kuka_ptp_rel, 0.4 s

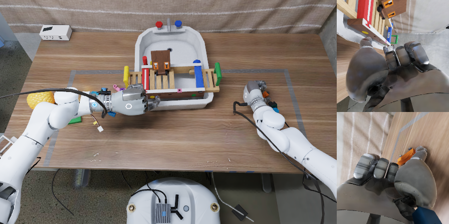R joints -16 -56 -72 -81 -101 -7 21, 682 -406 21, 54 -79 -29, -82 -57 -1, 84, tips -62 -116 234, -58 -215 234, -20 -142 134, 1 -143 131, 21 -149 123. L joints 20 50 44 -84 114 -24 59, 581 83 144, 78 -39 -48, -17 -89 43, 44, tips -69 139 220, -68 194 221, -32 149 122, -11 150 120, 9 156 112. Camera 158 9 845, 46 1 -89, -1 -100 -1

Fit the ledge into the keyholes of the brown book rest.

R: PTP_REL {A1 -0.24, A2 0.32, A3 -0.24, A4 0.57, A5 -0.35, A6 -1.03, A7 -0.17}
R: GRIP(76.8)
R: SET_thumb({thumb_x 1.3, thumb_y -3.3, thumb_z 0.5})
R: SET_index({index_x 0.8, index_y 2.4, index_z 0.5})
L: GRIP(46.1)
